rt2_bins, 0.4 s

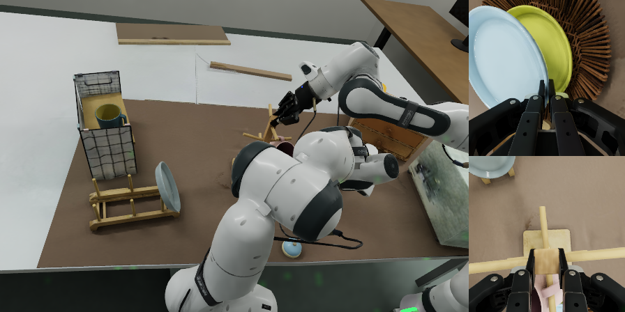R 522 180 310, 8 51 -85, 99 -16 -1, 26. L 436 -43 97, 49 11 -86, -84 -19 -50, 7. Camera -212 522 966, 64 -21 -74, -11 -98 18

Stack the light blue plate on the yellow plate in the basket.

0 128 128 128 128 128 128 255 129 128 112 128 128 128 255
